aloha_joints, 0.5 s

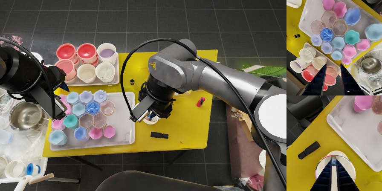R joints -106 -30 96 -68 57 -73 -5, 372 21 48, -22 13 -97, 51 86 0, 8. L joints -80 104 -63 -118 -71 -71 3, 350 302 164, 20 -17 -97, -74 62 -26, 31. Camera 137 0 716, 42 8 -91, 19 -98 0
[-1.389, 1.813, -1.104, -2.067, -1.247, -1.241, 0.059, 0.31, -1.846, -0.532, 1.676, -1.192, 0.991, -1.273, -0.092, 0.08]

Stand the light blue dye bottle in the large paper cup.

[-1.389, 1.813, -1.104, -2.067, -1.247, -1.241, 0.059, 0.31, -1.853, -0.534, 1.672, -1.195, 0.989, -1.281, -0.092, 0.18]
